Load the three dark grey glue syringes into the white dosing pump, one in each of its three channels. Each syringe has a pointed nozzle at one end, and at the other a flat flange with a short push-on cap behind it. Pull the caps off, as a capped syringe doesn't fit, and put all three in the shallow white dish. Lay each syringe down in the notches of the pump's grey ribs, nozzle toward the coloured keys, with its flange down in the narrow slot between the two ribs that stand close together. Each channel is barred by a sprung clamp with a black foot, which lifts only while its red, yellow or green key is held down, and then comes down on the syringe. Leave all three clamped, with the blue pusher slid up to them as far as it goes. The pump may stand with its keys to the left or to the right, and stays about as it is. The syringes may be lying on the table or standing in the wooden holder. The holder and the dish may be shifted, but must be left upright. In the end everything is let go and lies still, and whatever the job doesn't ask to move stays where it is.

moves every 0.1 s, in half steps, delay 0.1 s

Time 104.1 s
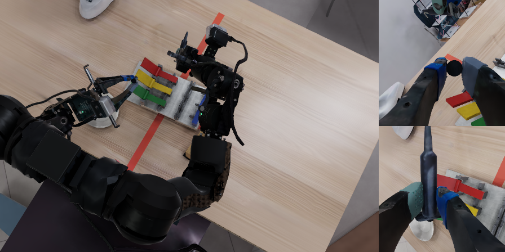C574 R489792381455564562578562493013e503769297 L463795368586509550538554425013e375768315

R510534470504462451490 L446538491444486534490
R510532470504458451490 L447538493444486534490
R511528472506456451490 L449538495446486533490
R513526476508454451490 L449538495446486533490
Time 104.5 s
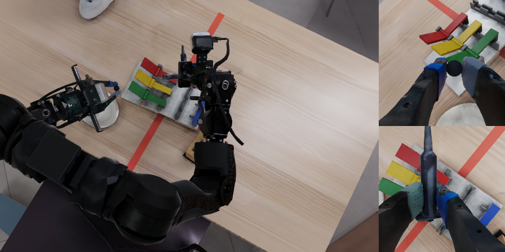C574 R491801374463577552593531520013e507768293 L451807366573550546537527411013e369762315

R513526476508450451490 L447538495446486533490
R513526476508446451490 L447540499448486533490
R513524476508444451490 L450540504450486533490
R511526474510442450490 L463564509461488527490
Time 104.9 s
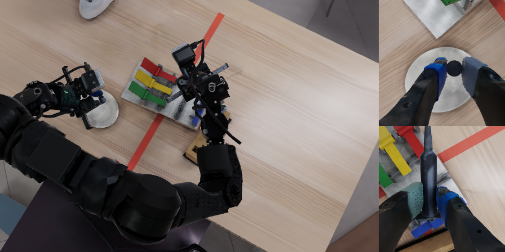C574 R493807369473584546586500551013e510766292 L440816362556579527543501410013e368761318

R511528474510440450490e539468487 L477582513472492520490e539538521
R509550477507448461490e533470492 L494586503481496512490
R516568482506454469490 L506576503495498505490
R513558490502476484490 L508554501
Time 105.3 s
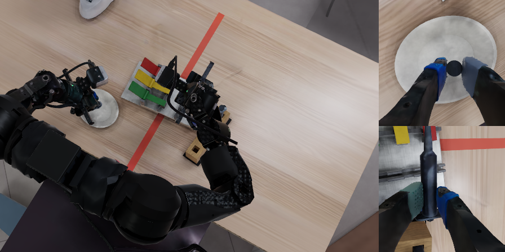C574 R494815364482588544553471580013e516762289 L434831363541590511549488414013e375767322

R505542491498494496490 L506536499
R500518500e505492507 L504516503
R496508499e507490507 L504504503
hold
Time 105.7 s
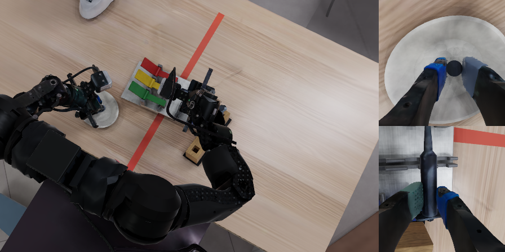C574 R496824361484589542542467585013e516761290 L435839363541591511550488414013e378770322

R503494506
R502496502
hold
hold
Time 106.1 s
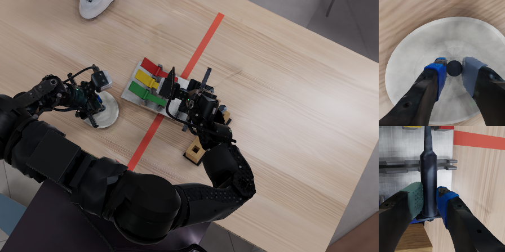C574 R496824362484589542542467585013e517760291 L436839363541591511549488414013e378770323

hold
hold
hold
L500500500500500500522
L500500500500500500522
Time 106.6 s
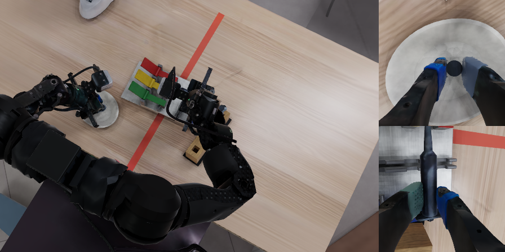C574 R496824362484589543542467585013e517760290 L436839363541591511549488414015e378770323

L500500500500500500516
hold
hold
hold
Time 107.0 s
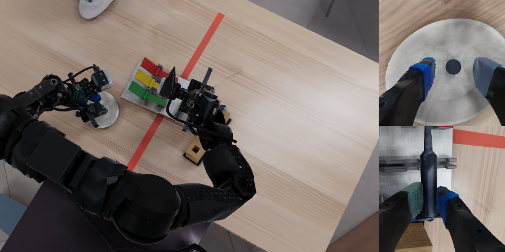C574 R496824362484589543542467585013e517760290 L436839363541591511549488414033e378770323

hold
L498484500
L498468500
L512434517502502498500
L522414527501502496500
L550424562505506489500
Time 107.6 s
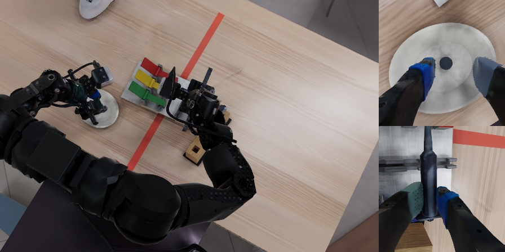C574 R496824362484589543542467585013e517760290 L437831363542591508548486413033e378770325

L570446588506510487500
L579462593504510487500
L580468586502510488500
L578484587503508492500
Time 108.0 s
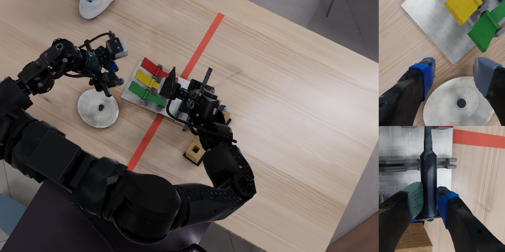C574 R496824362484589543542467585013e517760290 L452820379550586508540485410033e388772336

L574500585501504496500
L554510560
L533512538
L512510517
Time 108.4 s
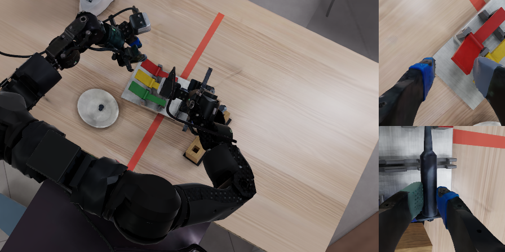C574 R496824362484589543542467585013e517760290 L465820393553584507537484408033e402771347

L503504506
hold
hold
hold
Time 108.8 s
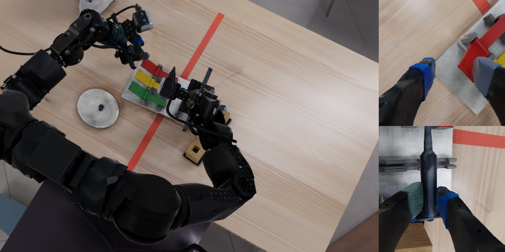C574 R496824362484589543542467585013e517760290 L466821394553585506537484409033e405770349

hold
L494516501
L490534501
L482562502
L480578503
Re507490507 L484572498
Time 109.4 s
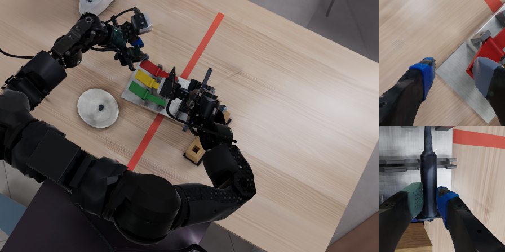C574 R496824362484589543542467585013e517760290 L465826396554583508536485408033e405770349

Re507490507 L489556495e512492513
R500508518 L495530495e502492512
R497518537502500498490 L490514497
R482532551 L490506501
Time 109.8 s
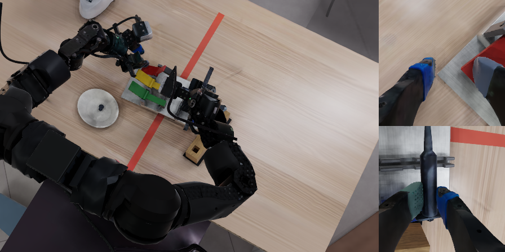C574 R497824363485589543542467584013e517759292 L465836395554584507536484408033e408769350

R465538557500496500490 L492506499
R461528543 L492504499
R463516529 L494504499
R476506513 L494504501
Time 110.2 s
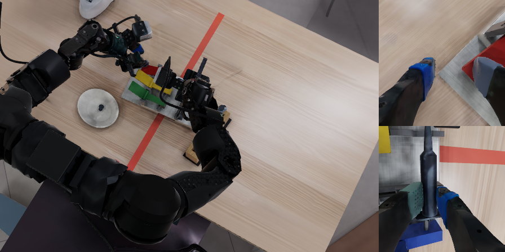C574 R493831372486589542542467585013e510762302 L464836396554584507537484408033e407769351

R491504505 L496502501e493494507
L496502499e493496505
L496502499
hold
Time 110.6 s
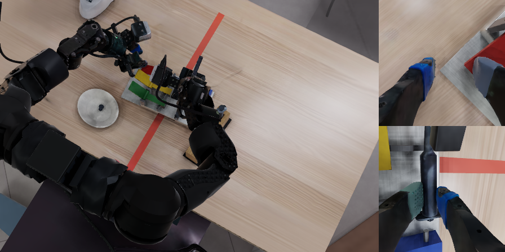C574 R492832373485589542541467585013e508762303 L463837396553585507537484408033e407769351

hold
hold
hold
hold
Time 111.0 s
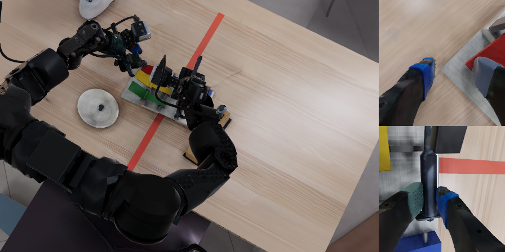C574 R492832373486589543541466585013e508762303 L463837396553585507537485408033e407769351

hold
hold
R496500499
R494502499498498498490
R494508497
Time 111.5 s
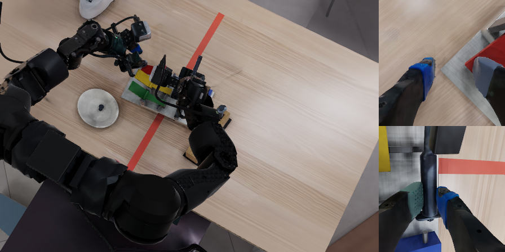C574 R491832373485589543541466585013e508762304 L463837396553585507537484408033e407769351

R496510499
R502512498
R500514498
R500514498
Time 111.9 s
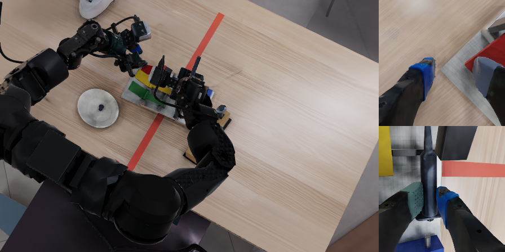C574 R491834373485590542540467585013e507762304 L463837396553585507537484408033e407769351

R498512498e487512496
R499508496e489512493
R500506500
R500504498
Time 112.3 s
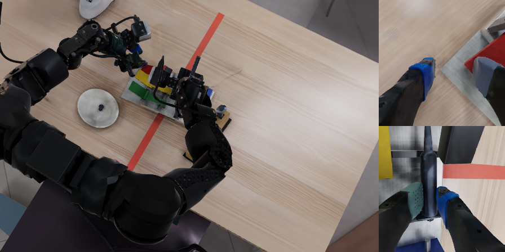C574 R491835373485590542539466586013e506763305 L463837396553585507537484408033e407769351

hold
hold
hold
hold
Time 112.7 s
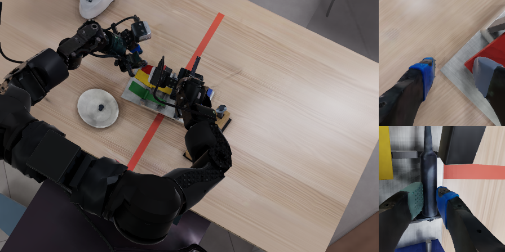C574 R491835373485590542540467585013e506764305 L463837396553585507537484408033e407769351

hold
hold
R502502498500500500514
R502502498500500500514
R500502498500500500510
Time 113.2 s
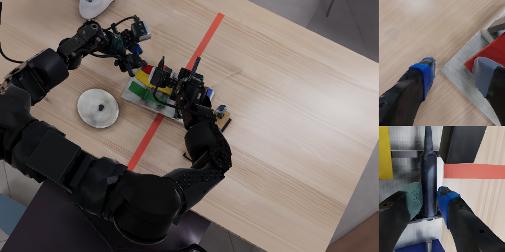C574 R491835374486589542540466585020e506764304 L463837396553585507537484408033e407769351

hold
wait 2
R499490496
R497480492
R503448477 L500494502
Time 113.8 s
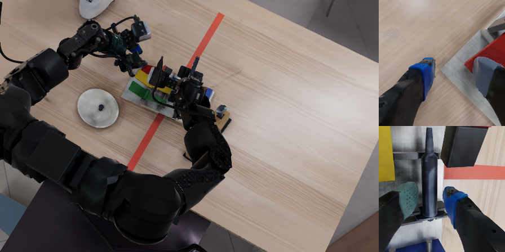C574 R490834373486589543540466585026e506764303 L463837396553585507537484408033e406769351

R513424462 L498488500
R538408481501522520500 L498470500
R557406503499542536500 L498458500
R568408525499554542500e539462493 L498450500e467488506
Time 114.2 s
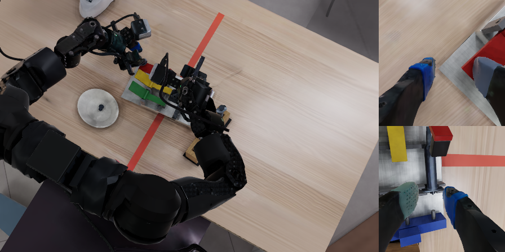C574 R492819369480588542551472581026e513762296 L463832396553585506536484408033e404768352

R563414534498556545500e533460506 L496444501e467486508
R563426536499556542500 L499438492504504501500
R560440528500558544500 L518424482505508493500
R550462510498556545500 L537434445506518487500
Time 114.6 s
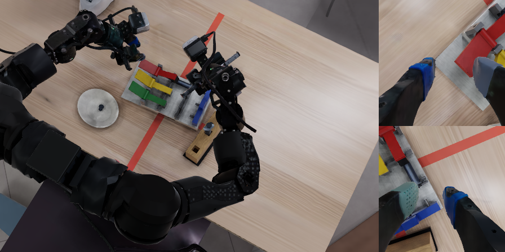C574 R501804374469581550584499555026e518757295 L464821394553584506535484407033e399766352

R545472504498556547500 L549450415508528485500
R542480499496556549500 L557458394508532485500
R541486493494556549500 L557458394510532485500
R540484495494556547500 L561456391508534483500
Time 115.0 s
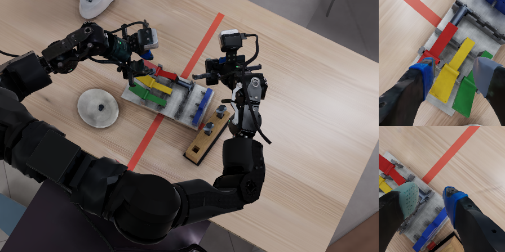C574 R508797377465572560594526523026e518758293 L473811381561579501518487403033e395767350

R540486495494556547500 L561456391508534483500
R538486495496554547500 L561458393508534483500
R535486493496552547500 L561460391508534483500
R526490495498538533500e475528493 L571490408506526487500
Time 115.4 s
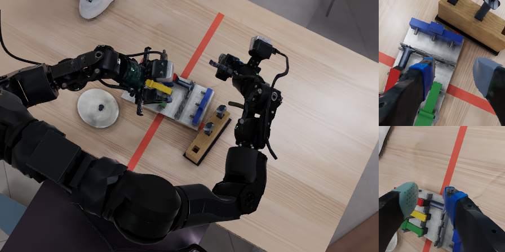C574 R516793378468562572580558485026e518760289 L485803360569572490493493400033e398770347

R518494496499524520500e470530500 L579518425503518490500
R496496502502512514500 L561530458499508496500
R490500503501502506500 L538530485
R496498502 L519518504
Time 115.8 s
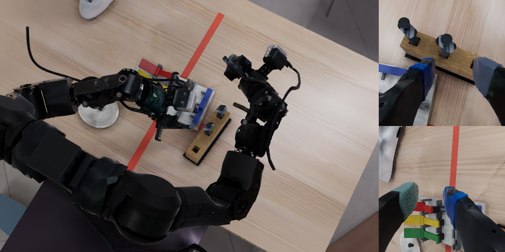C574 R522791377473559576565570469026e514764288 L500804343572567482479497402033e409774344

R500496502e491506505 L506506503
R501496504e491506505 L503498506
R497498504 L503496506
L503498506
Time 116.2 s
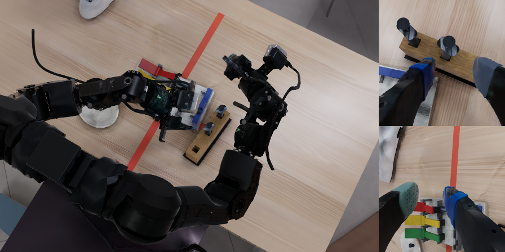C574 R522791377473559576564570468026e513764288 L501806343571568482479496402033e411774343

L502498504
L502498504
hold
hold
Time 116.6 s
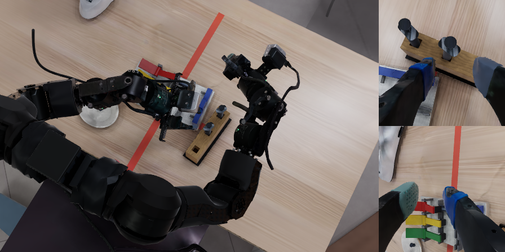C574 R521791377473559576564570469026e513764288 L501806344571568482479497402033e411774343

hold
hold
L508510499
L518520496
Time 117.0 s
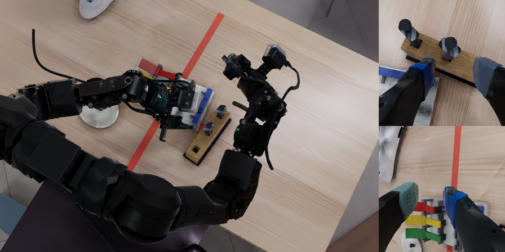C574 R521791377473559576564570469026e513765288 L502806344572568483479497402033e411774343

L527530492
L535538489
L527532490
L515524492
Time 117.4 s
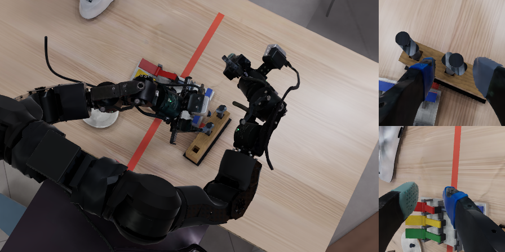C574 R521791377473559576564570469026e513765288 L508811343572567483480497402033e416774342

L506512497
L502504498
L500502500
hold
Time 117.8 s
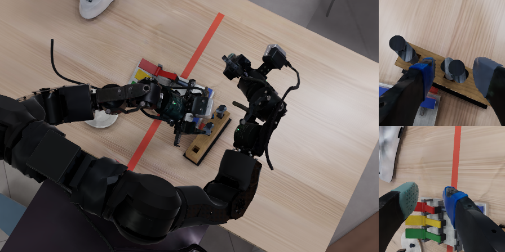C574 R521791377473559576564570469026e513765288 L509814342572568483480497402033e418774341

hold
hold
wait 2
R500500500500500500521 L498500498502500500467
R500500500500500500521 L496502499502500500467
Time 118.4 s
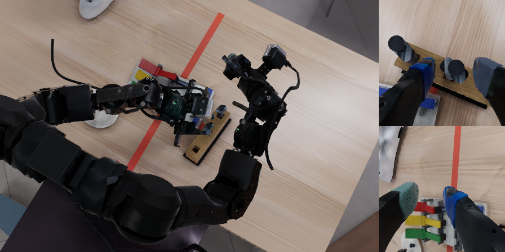C574 R521791377473559576564570469026e513765288 L509814342572568483479497402033e418774341

R500500500500500500511 L498502498500500500481
Re493506505 L498502500500500500488
Re489508506 L496492501500500500488
L496482501498500500488
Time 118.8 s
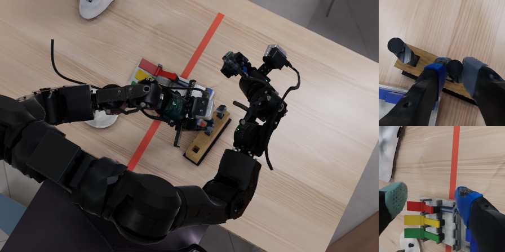C574 R522791377474559576565570469046e512765289 L510813342572567483479498402013e418774342

L498452500
L500428502
L499396510509498489490e491486527
Re485510508 L491378523518494482490e484484532
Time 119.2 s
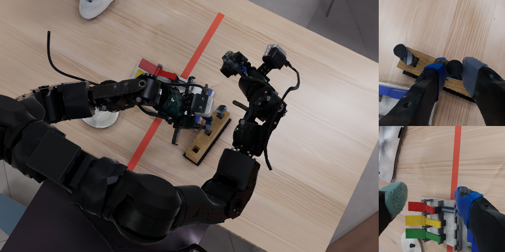C574 R521791377473559577564570469046e512765289 L509803342572568482478497402013e417774343

Re485510508 L473414540536492467490
R496498502 L462456551546490452490
L446496553546486454490
L448502547546488454490
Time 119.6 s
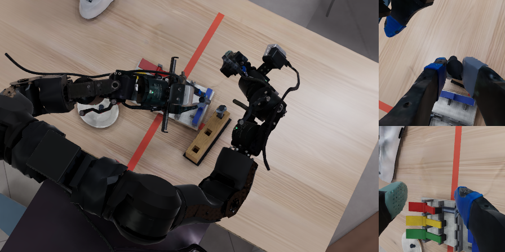C574 R521791377473558577564570469046e510766290 L504787353588547505490530405013e405772345

R487492496499500506500 L449498545546488454490
R471482492498498512500 L446504551547486456490
R435458484495498527500 L446508553549486455490
R410440477493496539500 L447510555549486455490
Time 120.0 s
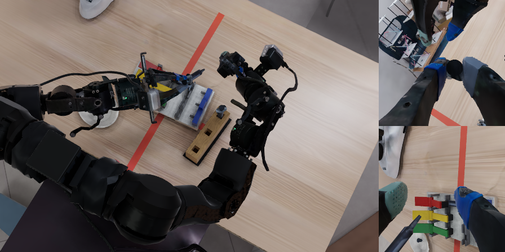C574 R517788376469558575559574467046e509767289 L495782363597505523515561423013e391772341

R395438481495494541500e462524501 L447510559547484458490
R394448488495496539500e455526508 L451510561545482458490e536528469
R403476515498498529500 L465510543532488470490e541526471
R420504535500498518500 L474514534518490484490
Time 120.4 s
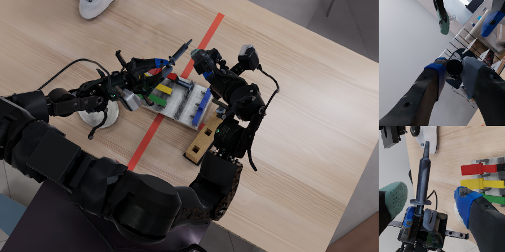C574 R500778373453552572540585464046e504771289 L485780372591467526542574446013e393774337

R441524544499498508500 L486506520507492493490
R454530546 L495504511
R473522538 L499496504e508508481
R482508529 L499496504e509510479
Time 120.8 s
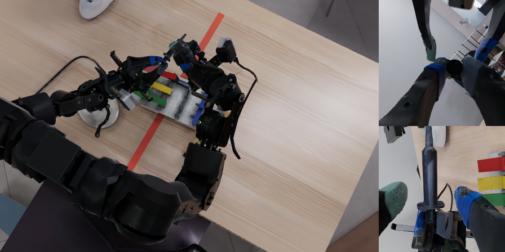C574 R487783380448549570533587463046e497773294 L482782375588460527548575454013e397776334

R496500515 L496500502
R499496508
R503494506
R503494506
